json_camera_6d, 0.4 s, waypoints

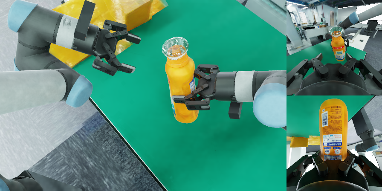R 104 -26 705, -85 -2 53, -35 78 -52, 80. L -22 -107 658, 93 27 26, -14 89 -43, 85. Camera 841, 0 -42 -91
{"right": {"position": [0.104, -0.026, 0.705], "rotation": [0.401, 0.630, 0.665, -0.352, 0.776, -0.523], "gripper": 0.080}, "left": {"position": [-0.022, -0.107, 0.658], "rotation": [0.347, -0.360, -0.866, -0.144, 0.892, -0.428], "gripper": 0.085}}

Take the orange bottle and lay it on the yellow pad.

{"right": {"position": [0.072, -0.070, 0.701], "rotation": [0.205, 0.440, 0.874, -0.174, 0.895, -0.410], "gripper": 0.041}, "left": {"position": [0.016, -0.100, 0.665], "rotation": [0.208, -0.381, -0.901, -0.169, 0.893, -0.417], "gripper": 0.085}}
